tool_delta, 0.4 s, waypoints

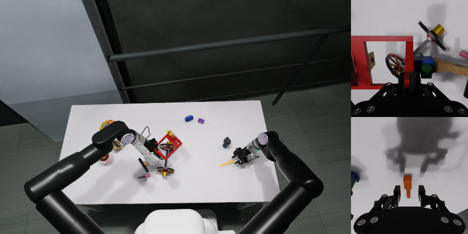R 335 1230 370, -39 91 -14, 33 0 -94, 28. L -103 1069 371, 43 90 2, -70 35 -62, 12. Camera 1277, 0 89 46, 100 0 0

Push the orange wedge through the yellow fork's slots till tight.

R500499500500500500499 L473522504483498546488
